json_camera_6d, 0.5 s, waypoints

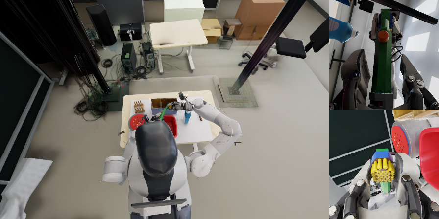R 37 -28 1199, -92 -1 39, 30 62 72, 31. L -28 49 1158, 69 -65 31, -30 -65 -70, 49. Camera 1294, 0 -49 -87
{"right": {"position": [0.037, -0.028, 1.199], "rotation": [0.251, -0.784, 0.568, 0.300, 0.621, 0.724], "gripper": 0.031}, "left": {"position": [-0.028, 0.049, 1.158], "rotation": [-0.654, -0.391, 0.648, -0.299, -0.653, -0.696], "gripper": 0.049}}

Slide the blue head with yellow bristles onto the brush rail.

{"right": {"position": [0.037, -0.029, 1.198], "rotation": [0.252, -0.785, 0.566, 0.297, 0.619, 0.727], "gripper": 0.000}, "left": {"position": [-0.025, 0.052, 1.154], "rotation": [-0.329, -0.637, 0.697, -0.298, -0.630, -0.717], "gripper": 0.050}}
